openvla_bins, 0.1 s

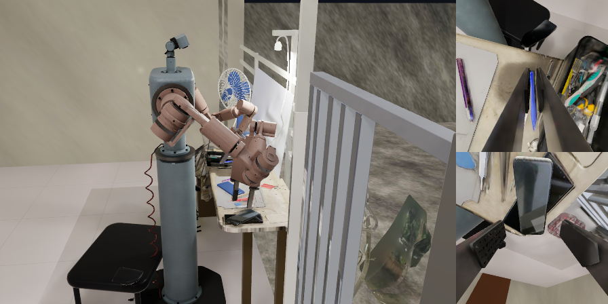R 60 210 1709, -13 97 22, 69 25 -68, 78. L -32 46 2230, -51 82 25, -30 -44 85, 8. Camera 875, 0 -94 -34

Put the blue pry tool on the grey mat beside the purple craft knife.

128 128 128 128 128 128 244 133 134 119 127 128 129 0
